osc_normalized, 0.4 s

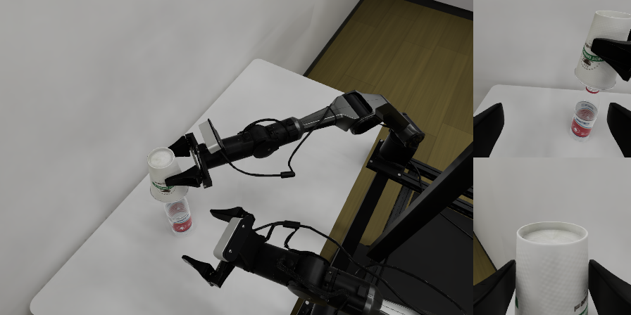R 434 248 331, 61 80 1, 80 -60 -4, 66. L 281 331 319, 94 7 -33, 9 -100 3, 98. Camera 103 502 935, 30 -49 -82, -85 -53 1

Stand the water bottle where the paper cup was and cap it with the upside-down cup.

[0.003, 0.001, -0.005, -0.004, 0.007, 0.010, -0.26, 0.000, 0.003, 0.002, 0.000, -0.001, 0.001, -1.00]
